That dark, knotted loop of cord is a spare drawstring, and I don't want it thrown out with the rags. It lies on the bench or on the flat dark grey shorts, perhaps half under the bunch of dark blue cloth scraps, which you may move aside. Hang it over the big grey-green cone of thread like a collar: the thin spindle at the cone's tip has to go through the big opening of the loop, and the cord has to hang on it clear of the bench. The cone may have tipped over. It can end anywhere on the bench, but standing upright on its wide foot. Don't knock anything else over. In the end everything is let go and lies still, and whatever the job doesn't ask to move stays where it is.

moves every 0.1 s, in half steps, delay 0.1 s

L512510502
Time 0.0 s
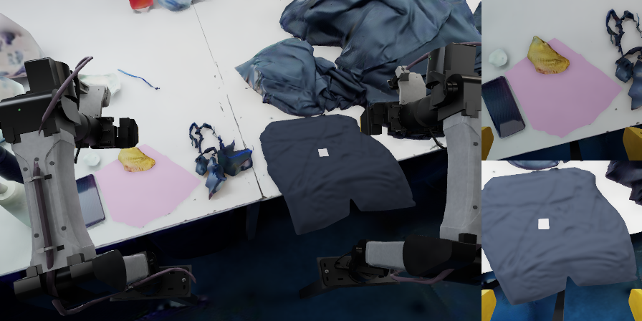C561 R580638353495589545600503506094 L418637344497589545600501505094

L523522507498498500500
L543536511496494499488
L552542513496490499488
L553544511496486499494
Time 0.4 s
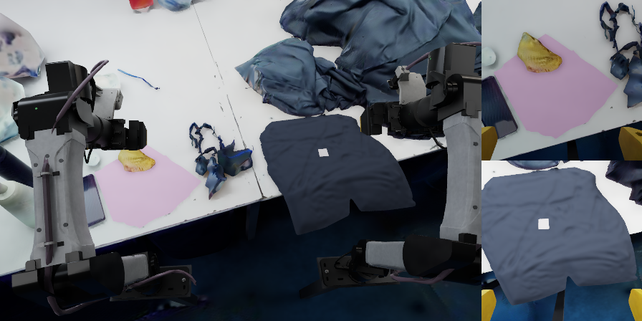C561 R580638353495589545600503506094 L426644346499591541600500502083

L551544511498484500490
L551544511498482500490
L553546511498482500495
L533528509500482500500
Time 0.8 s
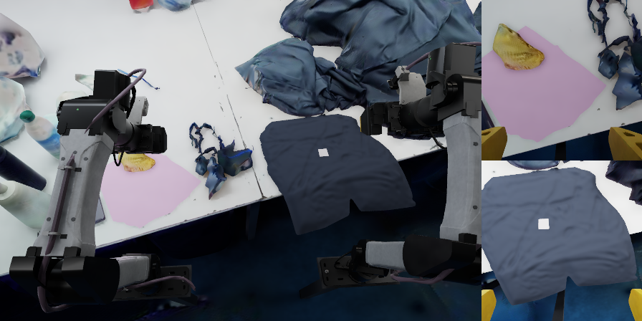C561 R580638353495589545600503506094 L436653348498593538600500505073

L532534511498482502490
L539542518498484502490
L553558519494486501495
L534544513496486501500
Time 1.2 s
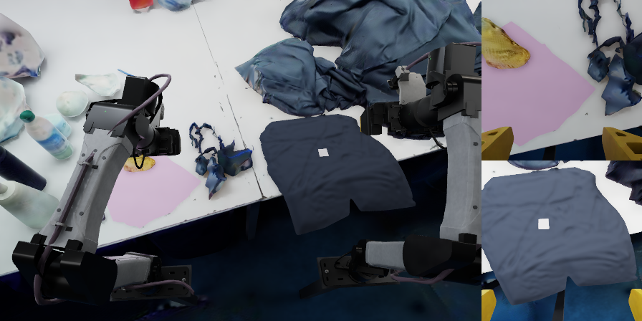C561 R580638353495589545600503506094 L444660350497593536600500508064

L534542513496484501491
L541544517498484500491
L555556520494486499495
L536544512494486501500
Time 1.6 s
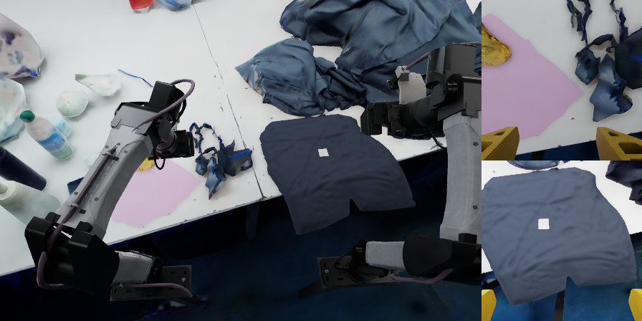C561 R580638353495589545600503506094 L452667352497594533599500512055

L538542514496486501500
L543544517498486502500
L555556520496488501500
L536546512496488501500
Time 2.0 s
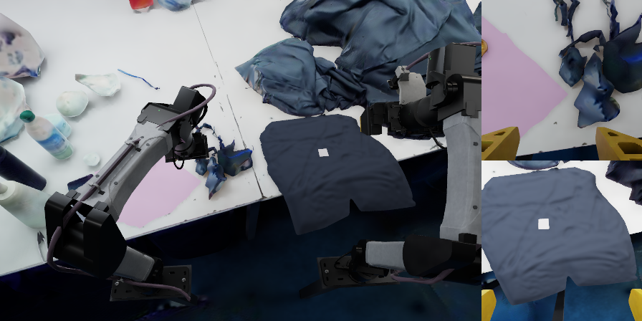C561 R580638353495589545600503506094 L461675354496596529599500515055

L532540511496488501500
L532534513498488500500
L537536516498490500500
L533530517500490500500
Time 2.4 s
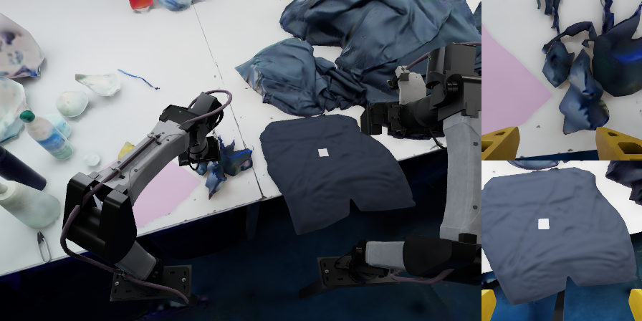C561 R580638353495589545600503506094 L466682355495597525598501518055

L527520516502492500500
L523512517504492501500
L519506518504494501500
L518502520506494499500
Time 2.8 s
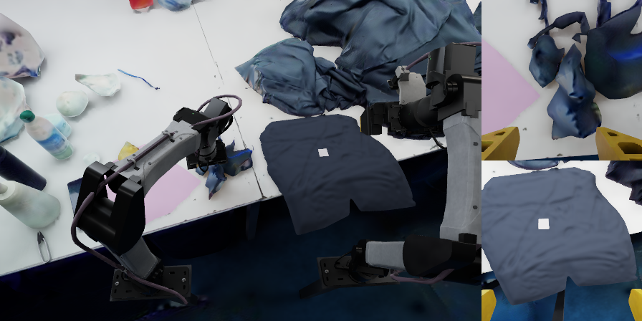C561 R580638353495589545600503506094 L470687355494597522598502520055

L520500523506494499500
L522498523506494499500
L522498523506496499500
L517494524509496498500
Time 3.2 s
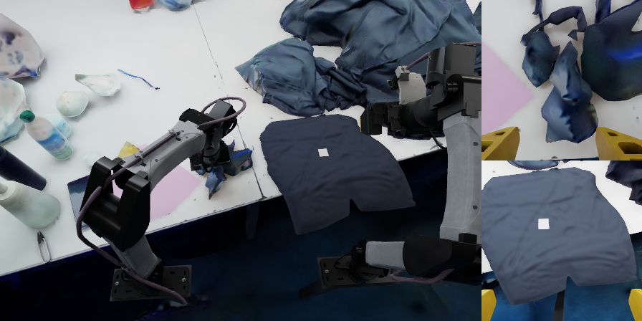C561 R580638353495589545600503506094 L472689355493598520598503521055

L513490523509496498500
L512488521509496498500
L510488521508498500500
L510488521508498500500
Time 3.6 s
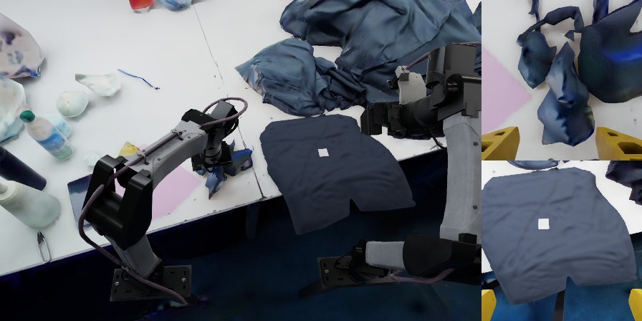C561 R580638353495589545600503506094 L472689355493598520598502522055

L510488521508498500500
L507490516506498499500
L504492509
L501496504
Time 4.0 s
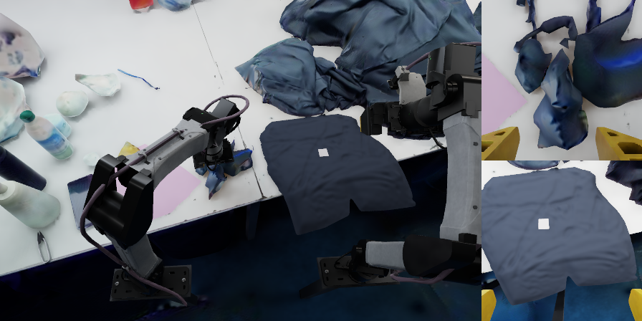C561 R580638353495589545600503506094 L473688357494597523597501523055

hold
hold
hold
L501516504
L501532506
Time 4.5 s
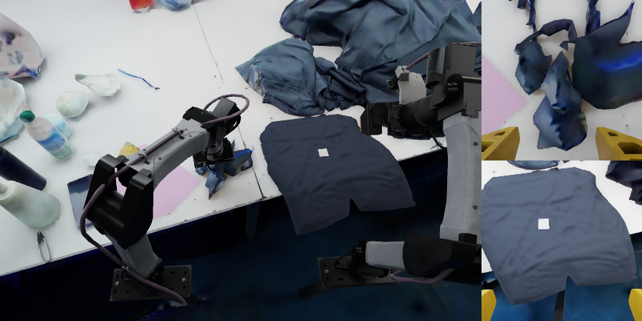C561 R580638353495589545600503506094 L474688358494597525597500523055

L496548501
L488558489493500503500
L483562482491500506500
L483556482489500506500
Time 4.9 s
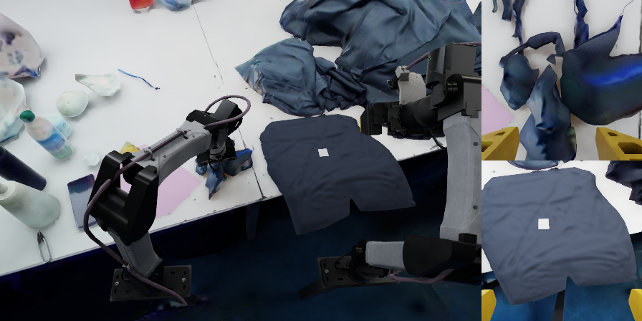C561 R580638353495589545600503506094 L475693361496596528597498523055

L483544482491500504500
L483540482491500504500
L484538480491502504500
L484540480491502504500
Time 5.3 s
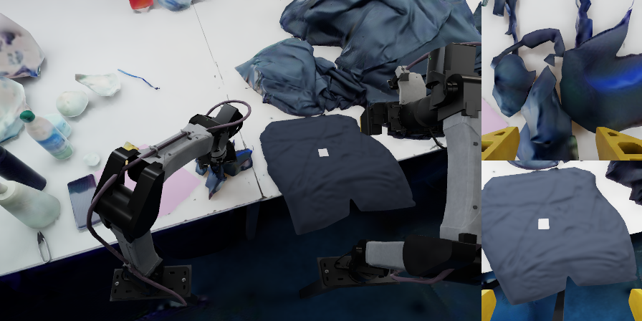C561 R580638353495589545600503506094 L476696362495596527597498523055

L482540480491502504500
L484540480491500504500
L484538480491502504500
L482534478491502504500
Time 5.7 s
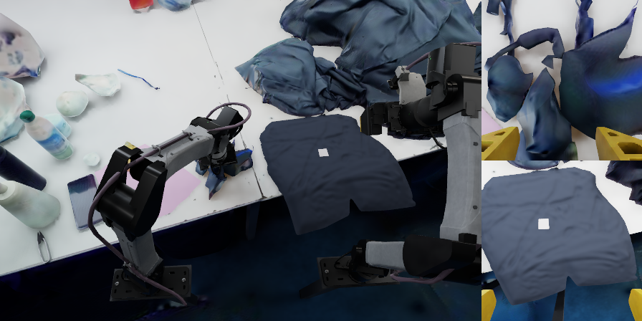C561 R580638353495589545600503506094 L476699362495596528597498523055

L482532478489502504500
L483530476489502504500
L485530476489502504500
L483530476489502504500
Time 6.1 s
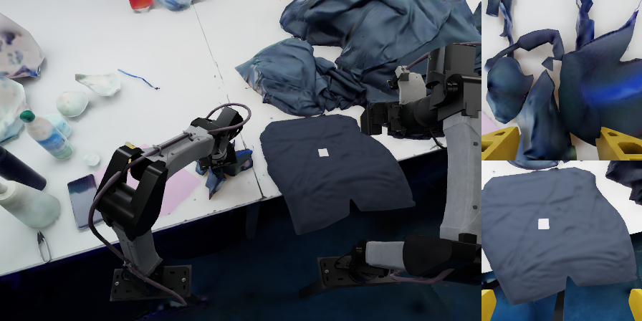C561 R580638353495589545600503506094 L475699362495596529597498523055

L485530476489502504500
L487526477487502503500
L488522477489500502500
L488522477489500502460
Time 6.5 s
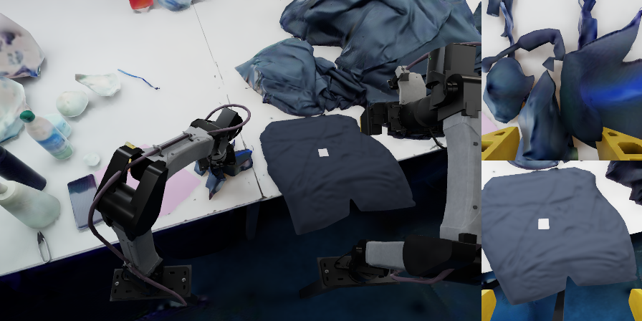C561 R580638353495589545600503506094 L475700362495596529597499522055

L490522479489500502460
L492520480489500502466
L492520478489500502469
L494520480489500502469
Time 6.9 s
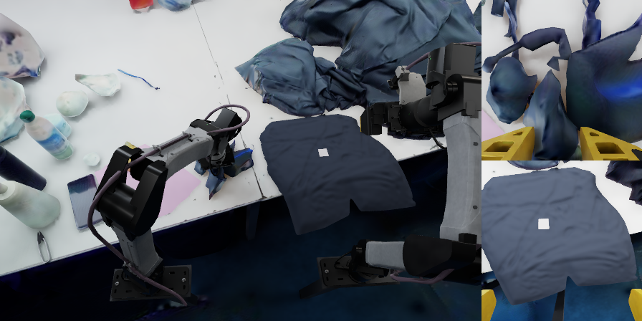C561 R580638353495589545600503506094 L474700362494596529597499523032

L494520480490500500469
L494520480490500500490
L494520480489500502490
L494520480489500502490
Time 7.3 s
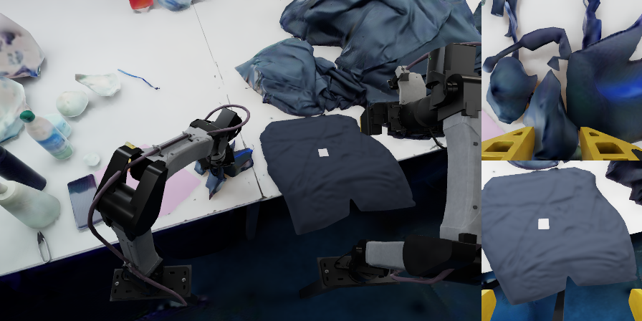C561 R580638353495589545600503506094 L474700362494596529597499523032

L494520480489500502490
L494520480490500500490
L494520480490500500490
L494520480489500502490
L494520480489500502490
L494510480490500500490
L495500483490500500490
L497482487492500500490
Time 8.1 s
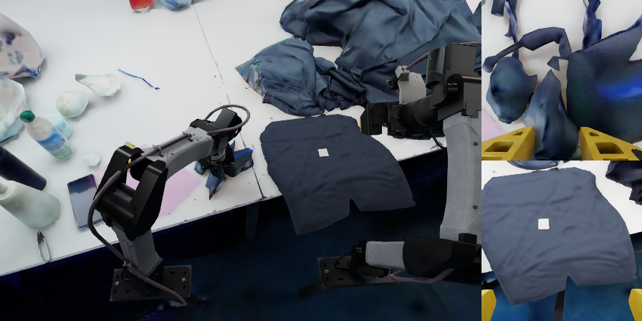C561 R580638353495589545600503506094 L474700362494596529597499523032

L498462491492500500490
L500444498
L506430511
L512428523508500493490
